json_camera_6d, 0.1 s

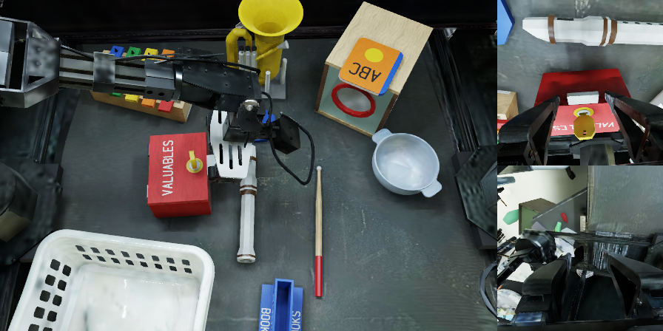R 345 183 460, 0 66 75, -4 -75 66, 41. L -61 -5 781, -24 45 86, 7 89 -45, 59. Camera 770, -1 -45 -89
{"right": {"position": [0.345, 0.183, 0.460], "rotation": [-0.999, 0.030, -0.024, -0.039, -0.748, 0.663], "gripper": 0.041}, "left": {"position": [-0.061, -0.005, 0.781], "rotation": [0.968, 0.051, 0.245, 0.066, 0.893, -0.445], "gripper": 0.059}}

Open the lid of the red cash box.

{"right": {"position": [0.345, 0.183, 0.461], "rotation": [-0.999, 0.032, -0.026, -0.041, -0.749, 0.661], "gripper": 0.042}, "left": {"position": [-0.063, -0.002, 0.786], "rotation": [0.964, 0.051, 0.259, 0.073, 0.893, -0.444], "gripper": 0.060}}
